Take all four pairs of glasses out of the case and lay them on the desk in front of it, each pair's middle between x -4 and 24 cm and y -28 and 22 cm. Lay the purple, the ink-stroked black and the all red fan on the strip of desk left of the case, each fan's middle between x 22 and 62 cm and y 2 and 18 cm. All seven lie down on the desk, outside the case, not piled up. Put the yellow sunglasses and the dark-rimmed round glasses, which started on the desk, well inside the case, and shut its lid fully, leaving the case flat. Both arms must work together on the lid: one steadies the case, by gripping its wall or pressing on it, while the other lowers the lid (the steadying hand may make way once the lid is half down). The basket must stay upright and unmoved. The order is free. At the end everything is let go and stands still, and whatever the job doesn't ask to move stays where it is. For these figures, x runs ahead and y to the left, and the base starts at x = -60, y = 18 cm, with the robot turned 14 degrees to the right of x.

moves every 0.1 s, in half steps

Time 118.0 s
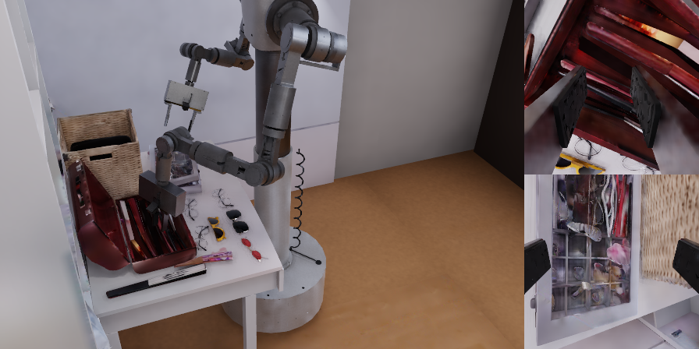C534 R413773737472585455411459480094e481735828 L414791601484599497418488556032e498718574 E500550

L489522547501472502500e491520545
L488524557501468502500e489520553
L486522563503464505500e489520559
L485522567502462507500e493522562
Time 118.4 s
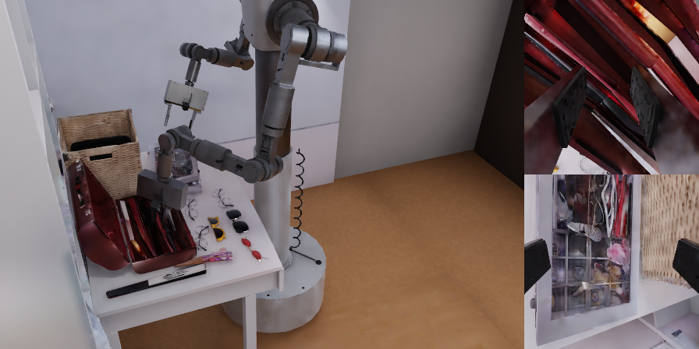C534 R413773737472585455411459480094e481735828 L411796613482598494406485532032e496722585 E500550

L484520570502462507500e489518568
L483516576504462507500e490516570
L484512579504462507500e492514571
L486508579504464509500e492512571
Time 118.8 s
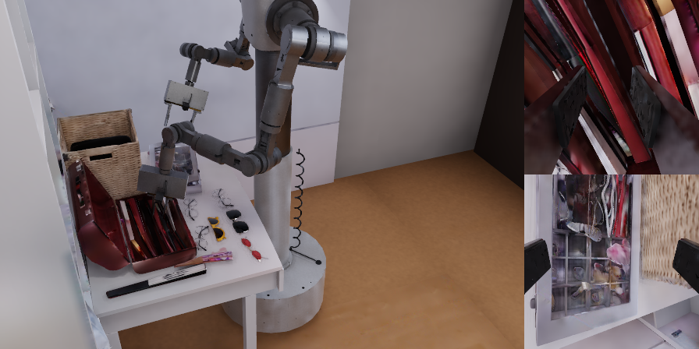C534 R413773737472585455411459480094e481735828 L407799628478597491402478502032e494726600 E500550

L484504577506464510500e496510565
L486500573506466510500e495506563
L485496568506470510500e496504559
L486496563506474510500e495502553
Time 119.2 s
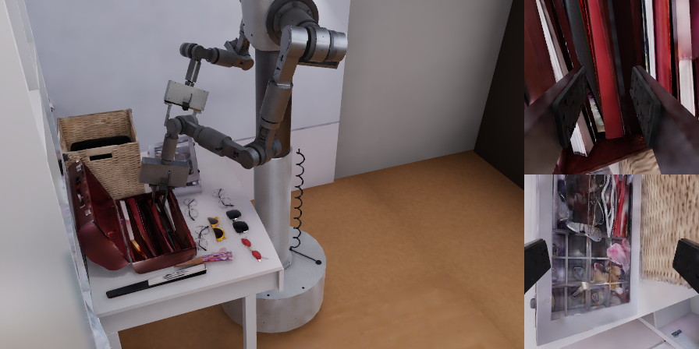C534 R413773737472585455411459480094e481735828 L404799643473596489407472476032e493727613 E500550

L489494553504478507500e496500545
L492494543505482505500e497500539
L493494531503486505500e499500527
L497496518501492502500e500500515
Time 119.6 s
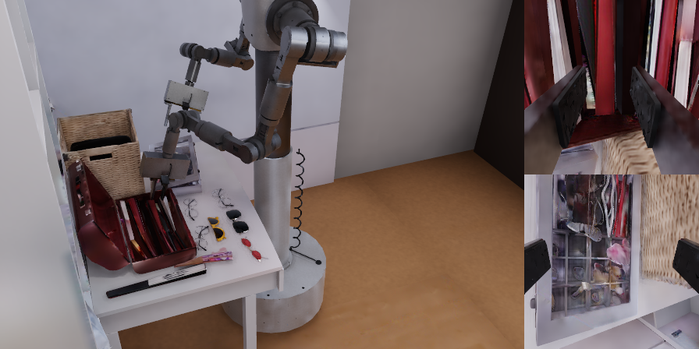C534 R413773737472585455411459480094e481735828 L402798651471595488412469464032e493727620 E500550

L498498508e501500504
hold
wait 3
L498512501
L493522504
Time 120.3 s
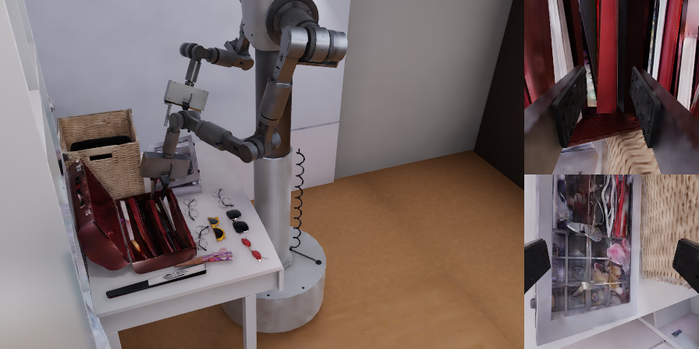C534 R413773737472585455411459480094e481735828 L402800652471595488412469463032e493727621 E500550

L493526504e508502529
L495520505e512504532
L494518507
L494524507
